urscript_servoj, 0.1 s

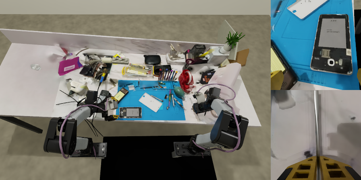R joints -22 85 40 -34 -12 -33, 252 -377 16, 26 11 -96, 21 -98 -6, 4. L joints -7 80 29 -12 50 64, 240 154 58, 20 -79 -58, -98 -17 -10, 94. Camera -111 46 962, 47 -2 -88, -1 -100 1
servoj([-0.3923, 1.4795, 0.7013, -0.5945, -0.2036, -0.5690]) # right
rq_move(245) # right
servoj([-0.1248, 1.3987, 0.5059, -0.2058, 0.8644, 1.1092]) # left
rq_move(0) # left

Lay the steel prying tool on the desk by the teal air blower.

servoj([-0.4070, 1.4662, 0.6896, -0.5479, -0.1743, -0.5910]) # right
rq_move(255) # right
servoj([-0.1465, 1.4517, 0.5041, -0.1497, 0.9280, 1.1705]) # left
